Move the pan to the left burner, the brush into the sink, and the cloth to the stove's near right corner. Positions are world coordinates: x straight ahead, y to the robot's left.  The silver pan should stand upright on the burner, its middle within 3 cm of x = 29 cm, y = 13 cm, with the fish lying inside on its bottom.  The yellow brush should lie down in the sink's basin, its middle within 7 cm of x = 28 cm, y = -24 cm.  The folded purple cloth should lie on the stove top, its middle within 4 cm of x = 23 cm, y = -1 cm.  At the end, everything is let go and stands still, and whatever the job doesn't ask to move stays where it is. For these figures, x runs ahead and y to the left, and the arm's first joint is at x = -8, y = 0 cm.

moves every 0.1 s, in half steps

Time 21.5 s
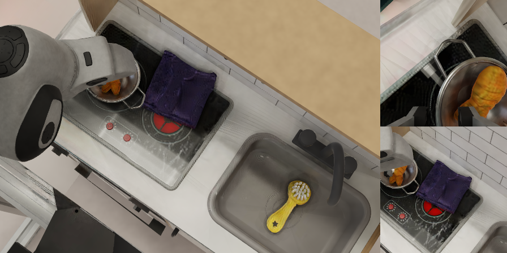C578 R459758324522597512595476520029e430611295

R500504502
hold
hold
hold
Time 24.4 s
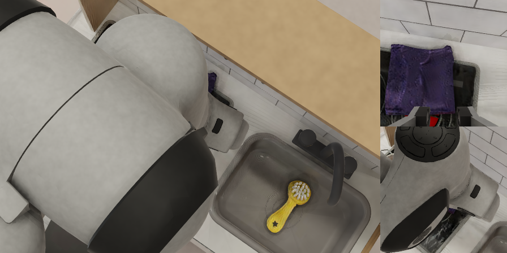C578 R502751310509598520590501457026e481604273

R510500499
R506500498
hold
hold
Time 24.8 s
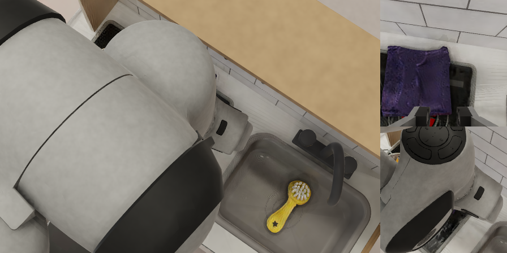C578 R503751309509597521590501457026e482605272

hold
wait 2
R508512503
R516526503
R516536505
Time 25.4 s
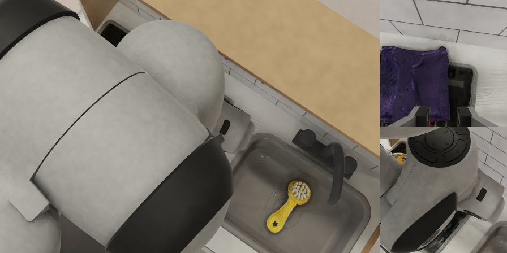C578 R505754310508598521590502456026e485607273

R510536507
R503528508
R504526506
R504520502
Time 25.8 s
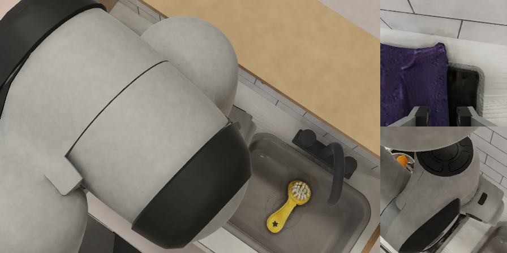C578 R505760311508597521590502456026e488613277

R502514502
R502506502500502500475
R502500500500502500475
R502502498498500500489
